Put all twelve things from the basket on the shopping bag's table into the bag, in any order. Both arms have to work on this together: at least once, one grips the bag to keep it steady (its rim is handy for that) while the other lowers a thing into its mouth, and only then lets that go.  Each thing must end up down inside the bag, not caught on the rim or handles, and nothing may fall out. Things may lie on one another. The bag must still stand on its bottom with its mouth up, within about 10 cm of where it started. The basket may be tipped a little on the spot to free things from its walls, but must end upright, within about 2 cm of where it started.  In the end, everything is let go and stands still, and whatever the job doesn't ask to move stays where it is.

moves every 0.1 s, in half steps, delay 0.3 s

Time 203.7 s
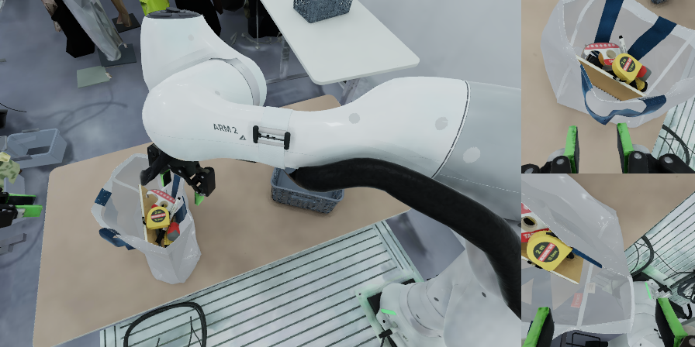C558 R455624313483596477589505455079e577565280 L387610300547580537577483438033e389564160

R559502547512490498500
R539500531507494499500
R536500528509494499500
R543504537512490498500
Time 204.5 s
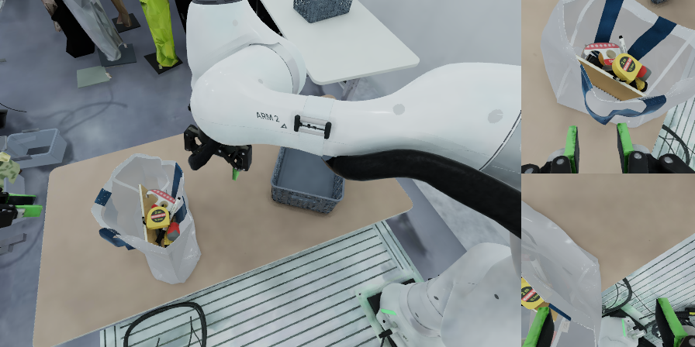C558 R476623330487599489594509468079e587560276 L387610300547580537577483438033e389564160

R560500550512490498500
R540500533509494499500
R536502529509494499500
R545502538510490497500
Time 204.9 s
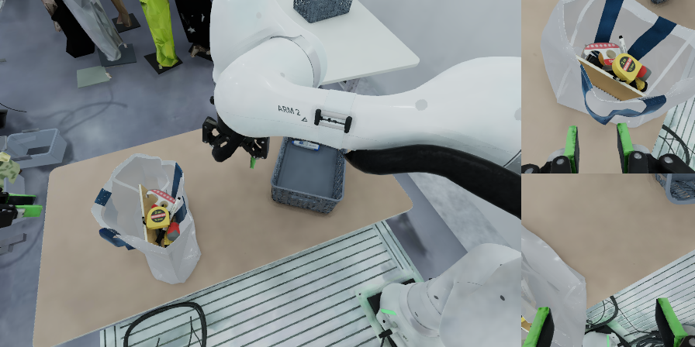C558 R486623337489599494597509476079e591559274 L387610300547580537577483438033e389564160

R560500548512488498500
R539498531507492499500
R534504527509494499500
R543506537512490498500
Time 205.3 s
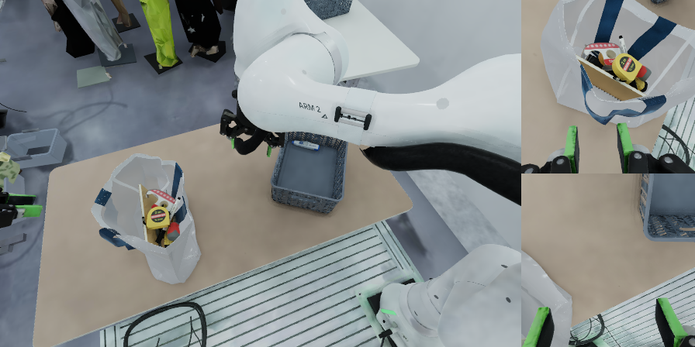C558 R496623345490600500598509483079e596557272 L387610300547580537577483438033e389564160

R559508547512490498500
R537504530507494499500
R532510528509492499500
R542518536512488498500
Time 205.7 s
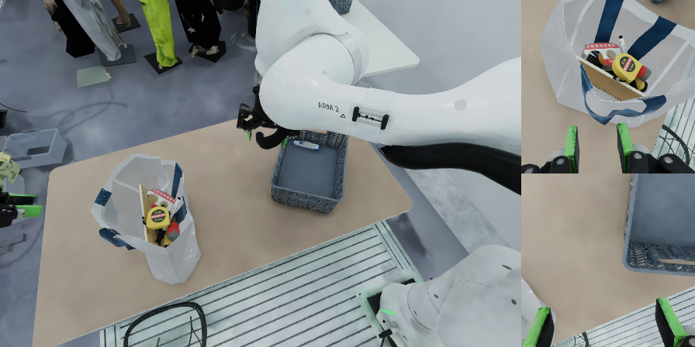C558 R505624353491599507599509490079e600556270 L387610300547580537577483438033e389564160

R559522545513488499500
R539514531509492499500
R531520525507494499500
R537530532510492497500
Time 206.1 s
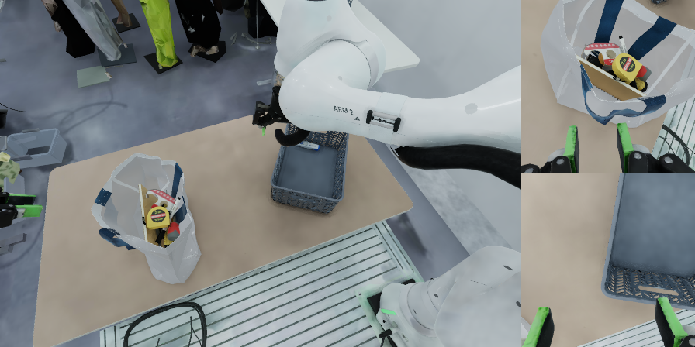C558 R514628360491599513600509498079e603555268 L387610300547580537577483438033e389564160

R551538544512490498500
R534524527507494499500
R528526522507494499500
R530536527509492499500
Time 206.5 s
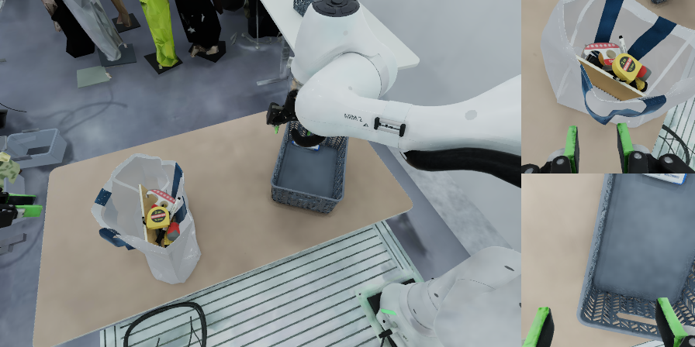C558 R522634367492598519600508505079e606555266 L387610300547580537577483438033e389564160

R543552537511492500500
R531534525507494499500
R524532520507494499500
R526540526509492499500
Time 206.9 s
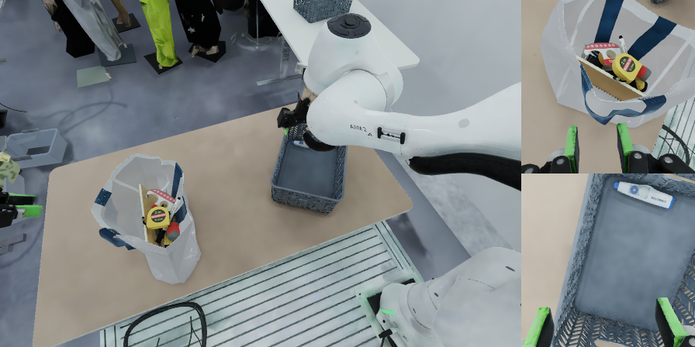C558 R530642373491597524599507510079e608555266 L387610300547580537577483438033e389564160

R539556533511492500500
R523538522507494499500
R520534521507494499500
R526540528507492499500
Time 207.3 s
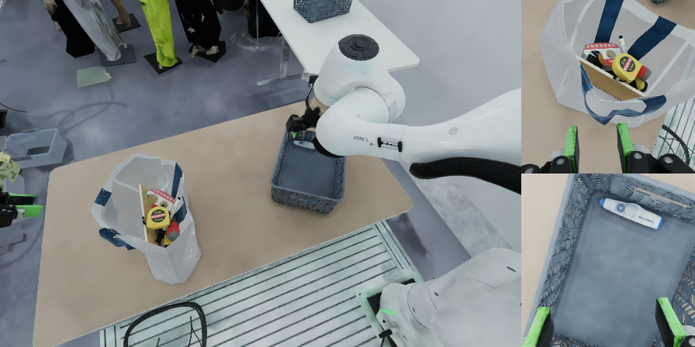C558 R536650377490595529599505516079e608555267 L387610300547580537577483438033e389564160

R536556534509492499500
R524540527507494499500
R516528519507496499500
R517524516505496498500
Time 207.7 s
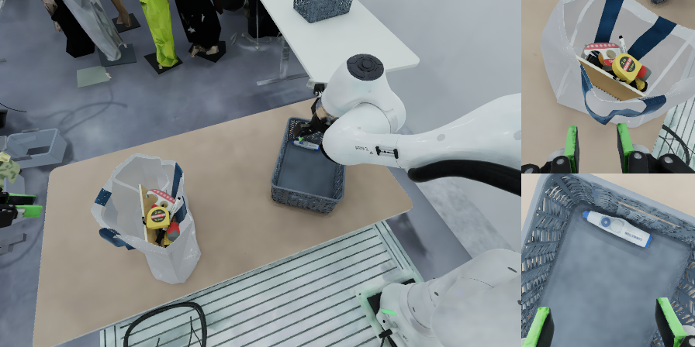C558 R542659382490594533598503521079e608555269 L387610300547580537577483438033e389564160

R519528518504496500500
R513522516504496500500
R508514512
R507512509
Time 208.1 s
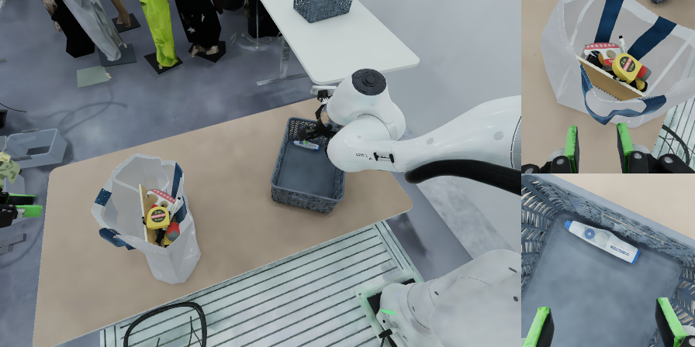C558 R546665385489593536597501524079e607556272 L387610300547580537577483438033e389564160

R506512511503498499500
R506512511
R507512509503498499500
R507510509
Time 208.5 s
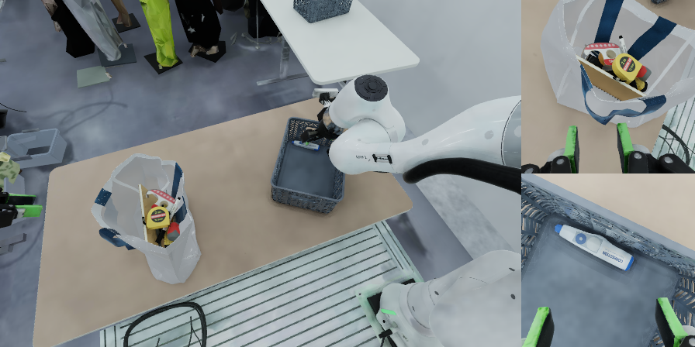C558 R548668387489592538597501526079e606556273 L387610300547580537577483438033e389564160

R503506508
R501504507
R499500504
hold
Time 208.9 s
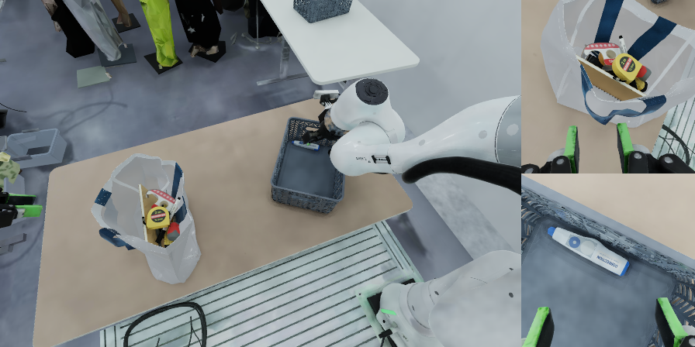C558 R549670388489592538596500527079e605556275 L387610300547580537577483438033e389564160

hold
hold
hold
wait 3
R497528507
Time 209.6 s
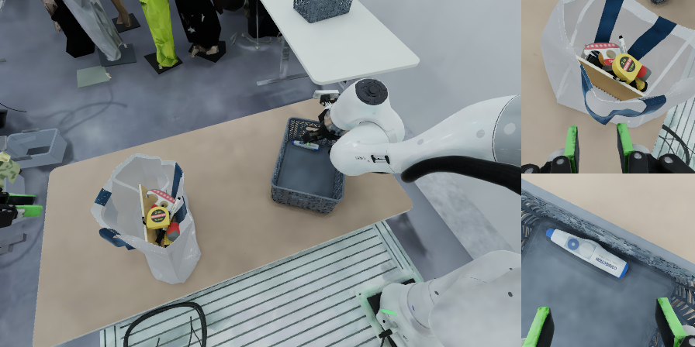C558 R549670388489592538596500527079e605557276 L387610300547580537577483438033e389564160

R495558513
R493564517
R495556517
R496550516
R497554514
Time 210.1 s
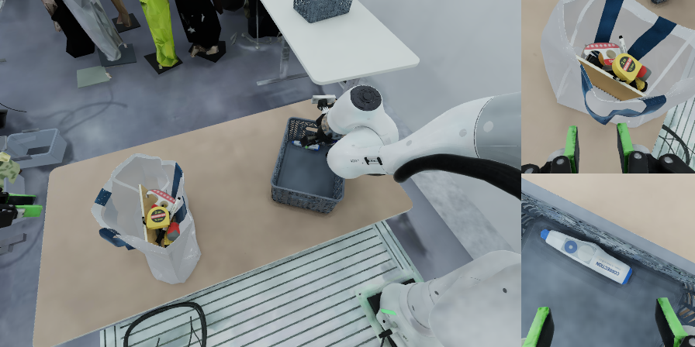C558 R548680390489592538596500527079e601558281 L387610300547580537577483438033e389564160

R495548513
R498526510
R498516506
R491508505
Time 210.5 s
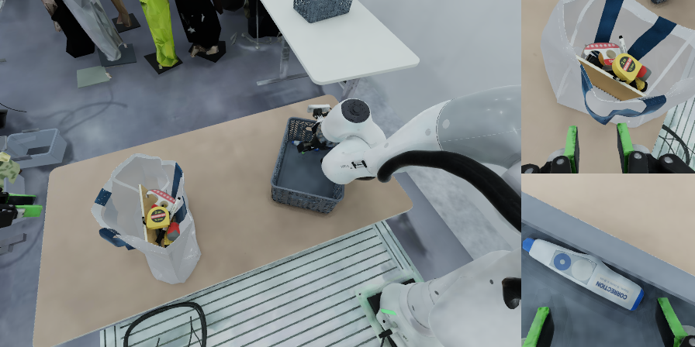C558 R547689392489592538596500527079e597562288 L387610300547580537577483438033e389564160

R483504506
R477500497
R479500487
R483498483
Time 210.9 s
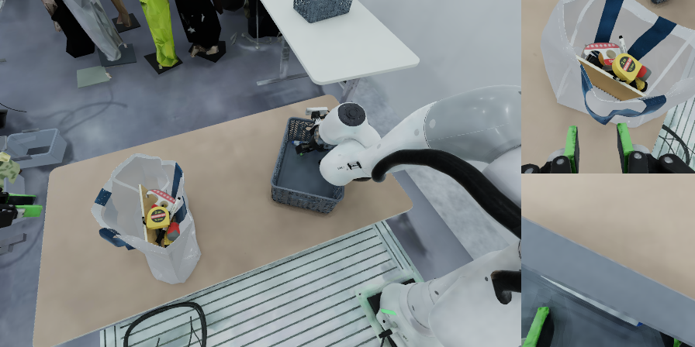C558 R545693394489592539596500527079e594563291 L387610300547580537577483438033e389564160

R483498483
R484498481
R482498480
R484498481
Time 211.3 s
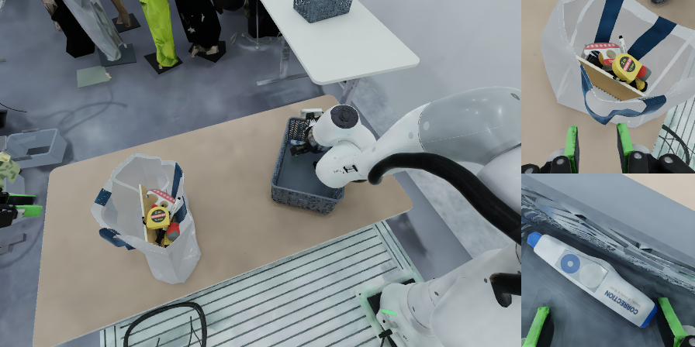C558 R541693391489592539596500527079e593564291 L387610300547580537577483438033e389564160

R484496481
R498480488
R511464494
R518454499502490501492
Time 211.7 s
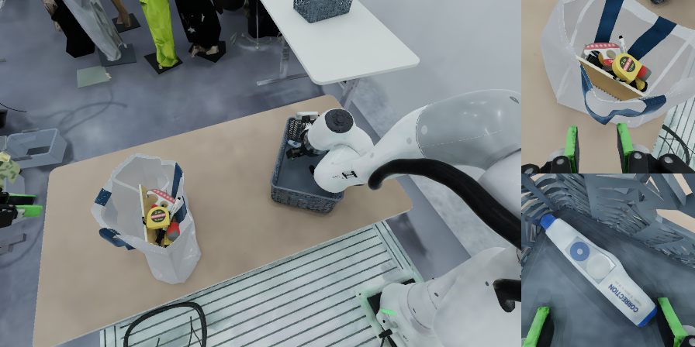C558 R537693388489592539596500527079e593563289 L387610300547580537577483438033e389564160

R512460496502480501492
R512476498502472501486
R511484500503466499493
R512486498503464499486
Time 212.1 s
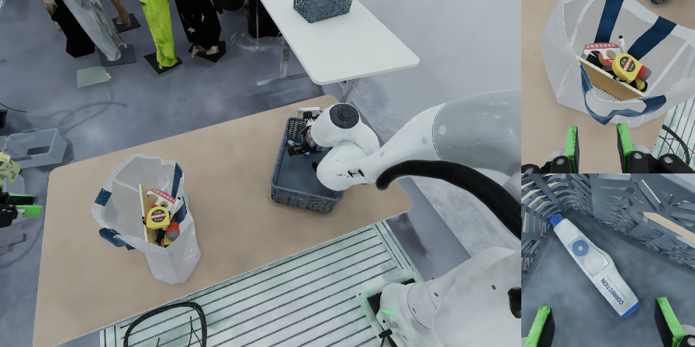C558 R539685387486591539594499534070e596560285 L387610300547580537577483438033e389564160

R512484498502462501492
R512484498502462501485
R512486498502462501492
R510486497503462499486
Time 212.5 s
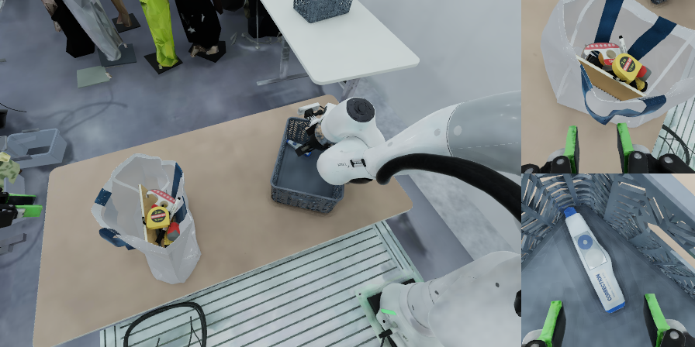C558 R541682388478590537582497558055e599559283 L387610300547580537577483438033e389564160

R512484498502464501493
R507490499502480501494
R501496498
R495500496
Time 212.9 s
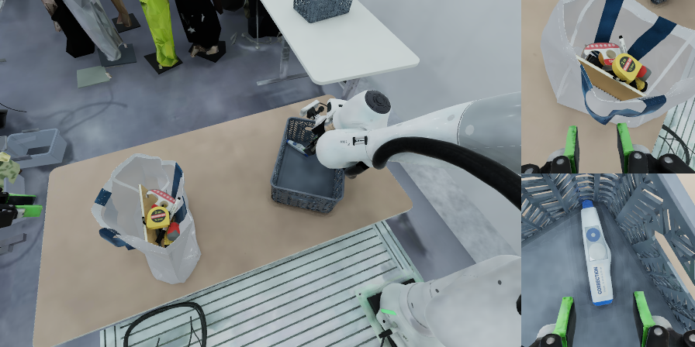C558 R544679388469590531562494578040e601558281 L387610300547580537577483438033e389564160

hold
hold
hold
R497518501496502494500
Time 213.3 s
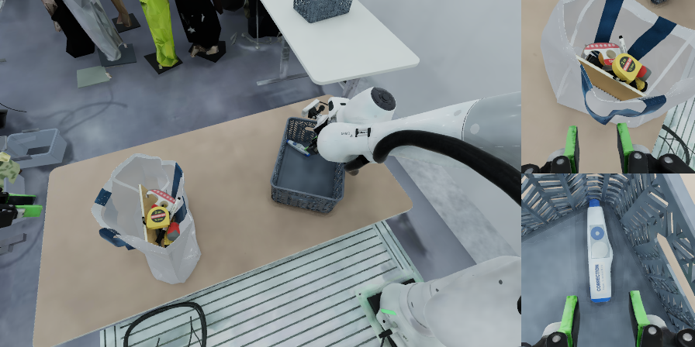C558 R544679388468590531560495579040e601558281 L387610300547580537577483438033e389564160

R493532501493504491500
R491536507493504491500
R493520508496502494500
R497512503496500494500
R496514500496500494500
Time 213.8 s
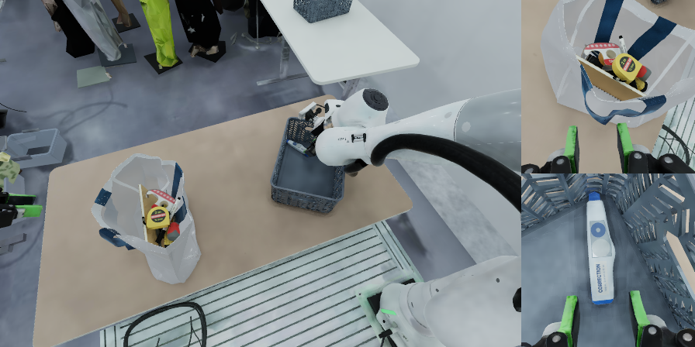C558 R543684388473592528562494578040e600559284 L387610300547580537577483438033e389564160

R494518504496502494500
R494516504
R495510502497502497500
R497510501
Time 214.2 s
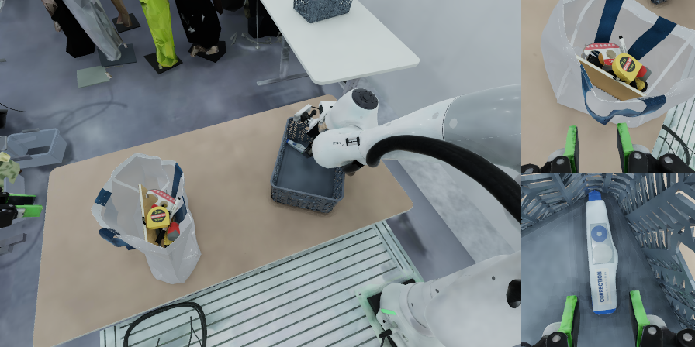C558 R542687389477594526562494578040e598561287 L387610300547580537577483438033e389564160

R497512503498500495500
R497510503
R497504501
hold
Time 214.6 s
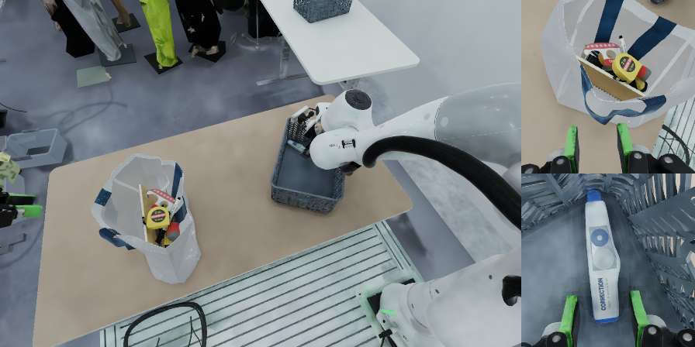C558 R542689389479595525563493578040e596562289 L387610300547580537577483438033e389564160

R500500500498500499460
R498500499497500501460
R498500499499500502462
R498500499500500500471
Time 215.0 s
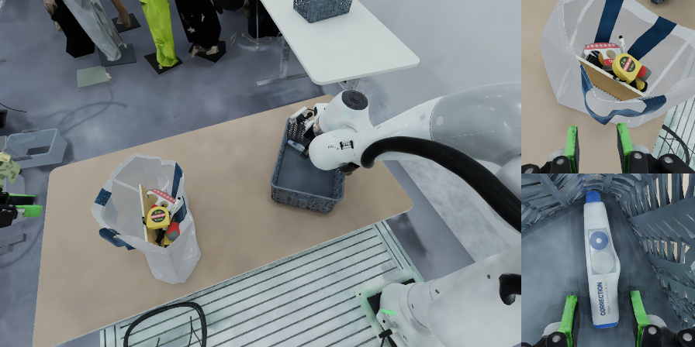C558 R542690389480595524563493578038e596562290 L387610300547580537577483438033e389564160

R500502500500500500477
R500502500500500500477
R500500500500500500477
R500500500
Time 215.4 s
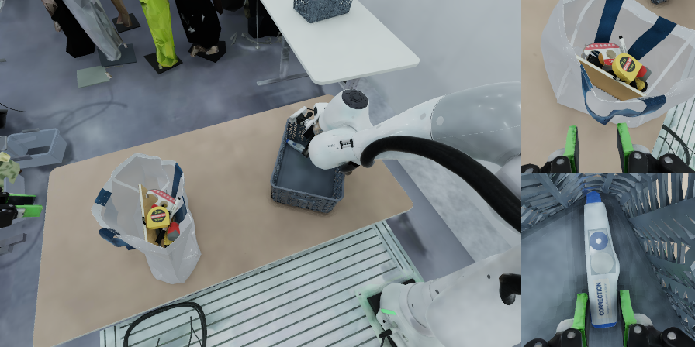C558 R541690389480595524563493578023e596562290 L387610300547580537577483438033e389564160

R500502500
R500502500
R500500500
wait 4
R502470494
R506440491
R510400485
R516388483
R503390477
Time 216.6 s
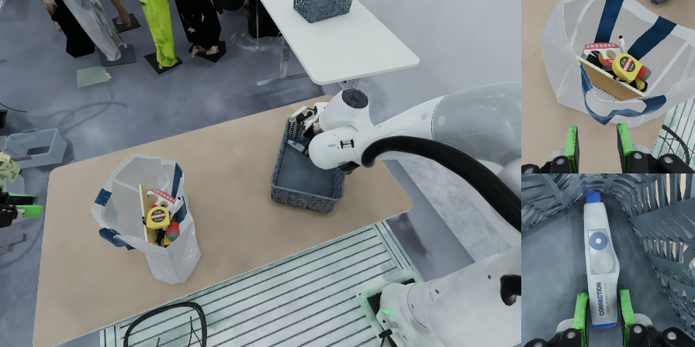C558 R541685389480595524562493578023e598561286 L387610300547580537577483438033e389564160

R490396472
R466404461498510499490
R454412454496518499490
R439424448494520498490
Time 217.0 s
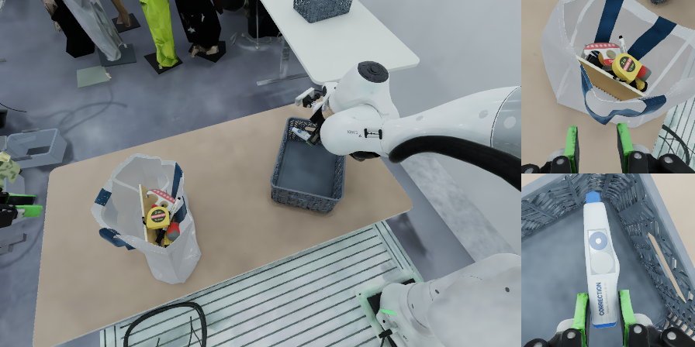C558 R542665385480595524562493578023e604557275 L387610300547580537577483438033e389564160

R437432449494518498490
R435434448496518499490
R434432445496520499490
R432434445496518499490
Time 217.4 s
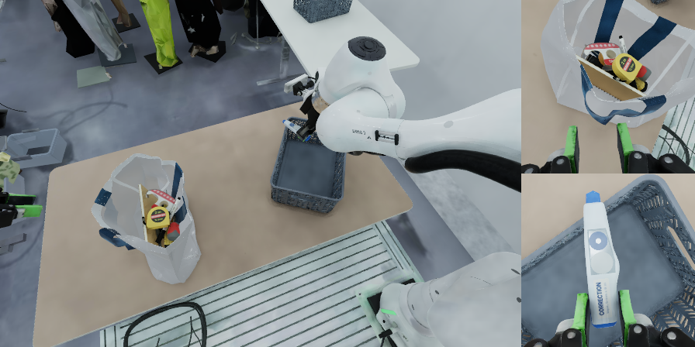C558 R529646374483596524572495569023e607555266 L387610300547580537577483438033e389564160

R431438446496518499490
R439454454496516499490
R449466460496514499490
R453470466496512499490
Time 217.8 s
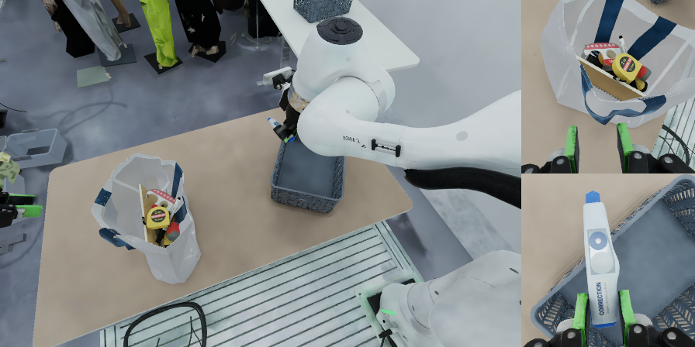C558 R514633362487596523581497559023e605555264 L387610300547580537577483438033e389564160

R472478478498508499490
R467480474499506497490
R461482469498508499490
R441476455498510499490
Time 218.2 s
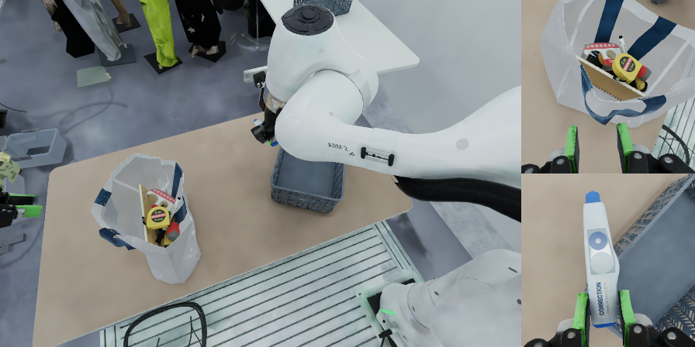C558 R504627354489597522585498552023e602555265 L387610300547580537577483438033e389564160

R467482476500506500490
R470488479501506498490
R459488468498508499490
R441484453498508499490
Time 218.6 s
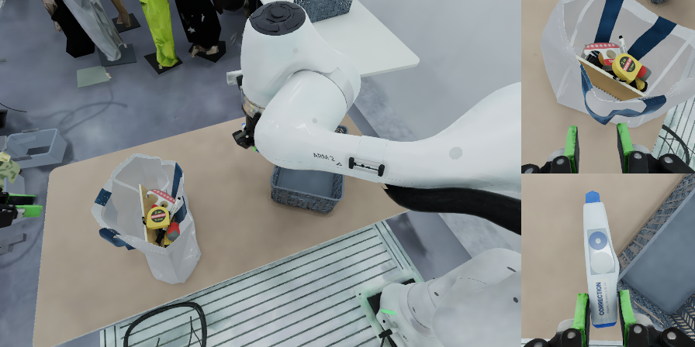C558 R495624348491597522588498547023e599556267 L387610300547580537577483438033e389564160

R467488474
R470492479498506499490
R457494468498508499490
R440492452498508499490
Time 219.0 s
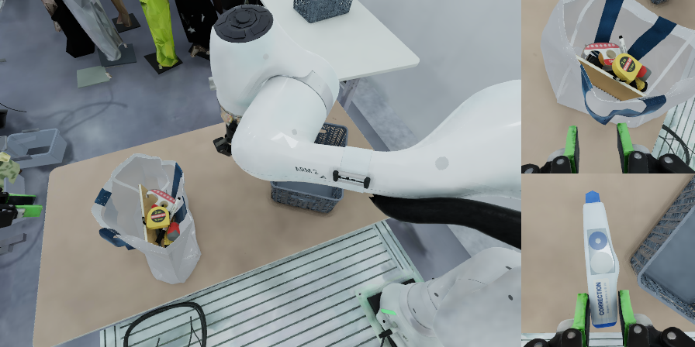C558 R487623341492597521590498543023e595557269 L387610300547580537577483438033e389564160

R466494473
R470494479500504500490
R459494468498506499490
R440494452499508497490
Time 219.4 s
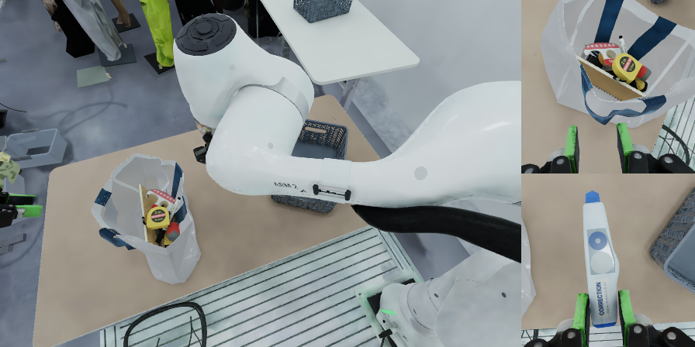C558 R477623334493598520592498539023e590559272 L387610300547580537577483438033e389564160

R465494475499506497490
R468494478500506500490
R459492468500508500490
R440494450498508499490
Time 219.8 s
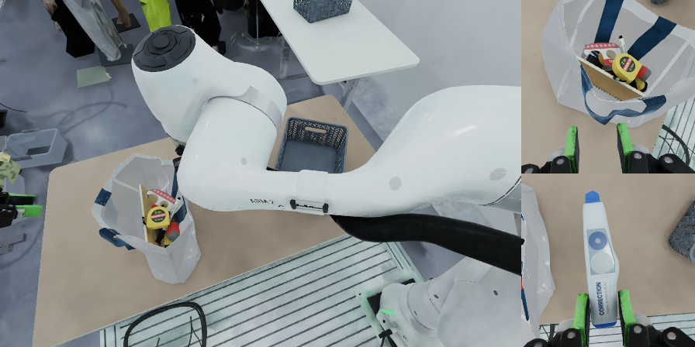C558 R468623327495598519594498535023e583561275 L387610300547580537577483438033e389564160

R463494474
R469492481498504499490
R460490467500506500490
R442494451498508499490
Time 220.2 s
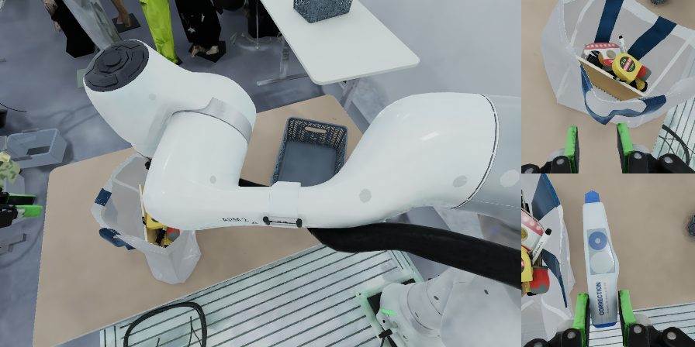C558 R459623320496598518595498531023e576565277 L387610300547580537577483438033e389564160

R445508461497510497490
R450514469494508498490
R449518466496506499490
R465536480494504498490
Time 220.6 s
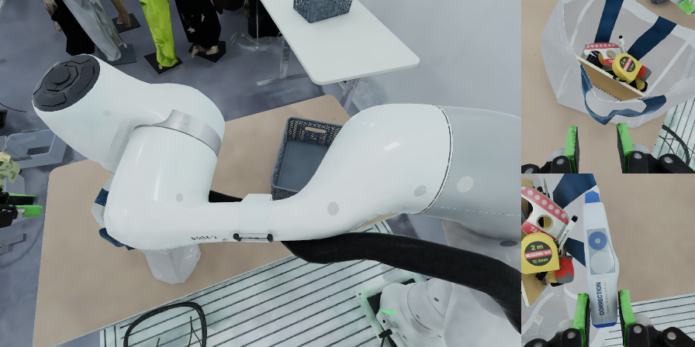C558 R450624312497598518596499526023e568570278 L387610300547580537577483438033e389564160

R483552493491502496490
R490560503489502496490
R494534500492500499490
R495524496494500500490
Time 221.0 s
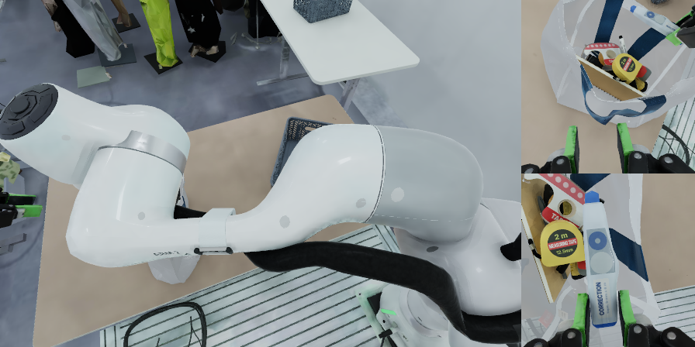C558 R441631307500599514597497523023e558578280 L387610300547580537577483438033e389564160

R496522499494500500490
R496528500494500498490
R493522501494500500490
R496510499
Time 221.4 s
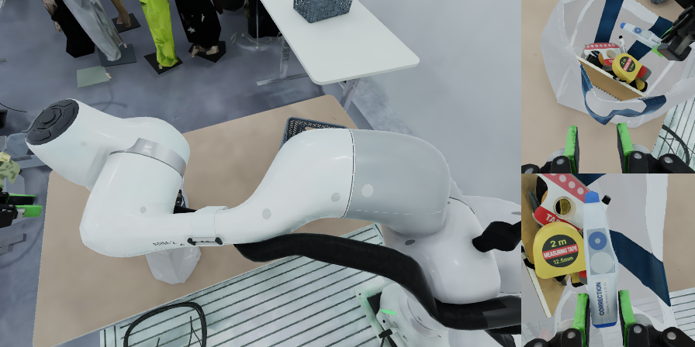C558 R440642307502600507597496522023e555582282 L387610300547580537577483438033e389564160

R500508500
R500510500498500499490
R500510500496500499490
R497506501
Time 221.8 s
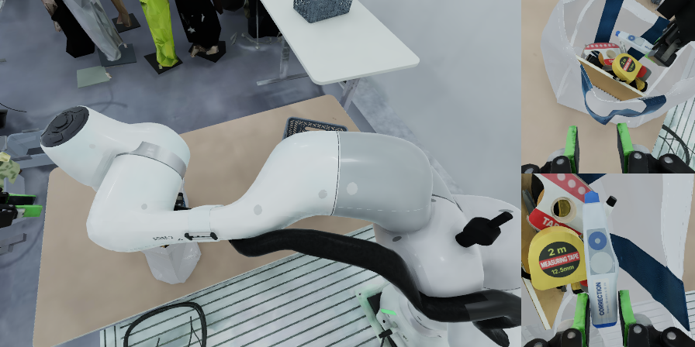C558 R439646307503600505597496522023e554584283 L387610300547580537577483438033e389564160

R498506499
hold
hold
R500494500
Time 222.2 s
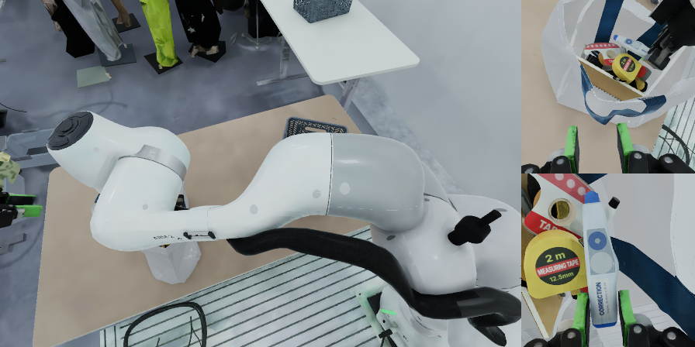C558 R439649307504600503597496522023e553585284 L387610300547580537577483438033e389564160

R500494500
R500496500
hold
hold
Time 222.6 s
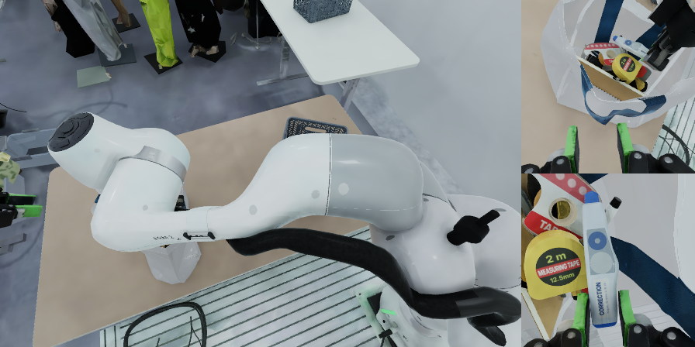C558 R439649307503600503597496522023e553585284 L387610300547580537577483438033e389564160

hold
R502498501498500499514
R502500501498500499510
R500500500498500499510
R498502499500500500505
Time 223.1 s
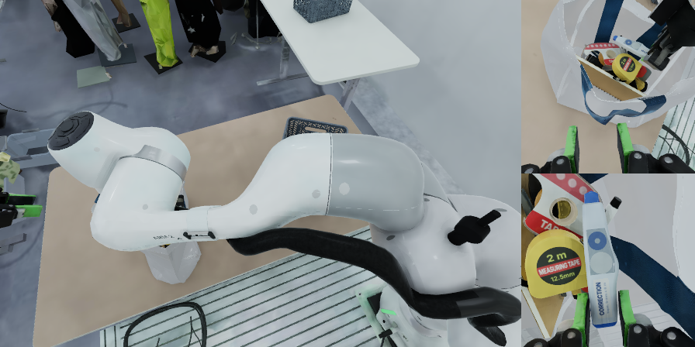C558 R439649307503600503597496522023e553585284 L387610300547580537577483438033e389564160

hold
hold
hold
hold
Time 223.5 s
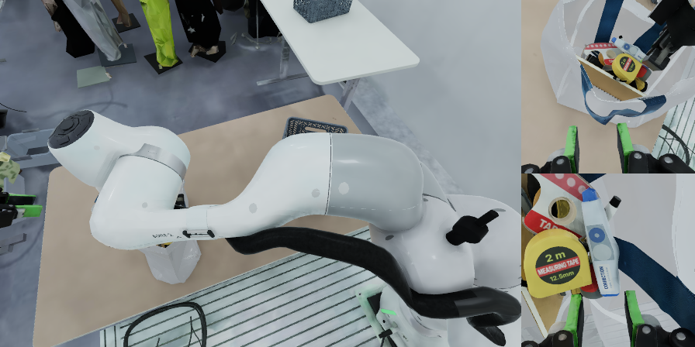C558 R439649307504600502597496522033e554584283 L387610300547580537577483438033e389564160

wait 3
R506456500507500503500
R513412501513500505500
R521384496517500507500
R526396495517500505500
R542422493514500503514
R564430485508500501514
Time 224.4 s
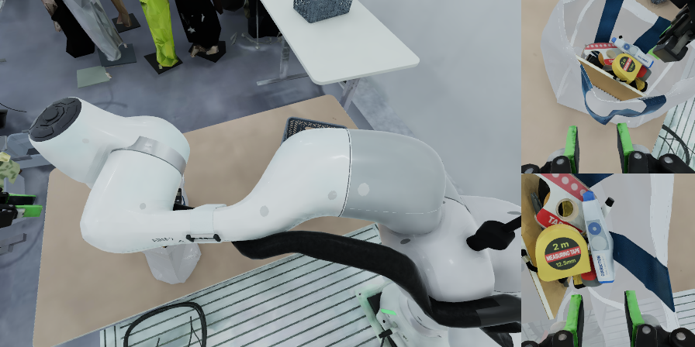C558 R441633307500599510598498522033e558579281 L387610300547580537577483438033e389564160

R574446482502500501530
R567466484498500499521
R553484487498498499518
R532488489499498502512
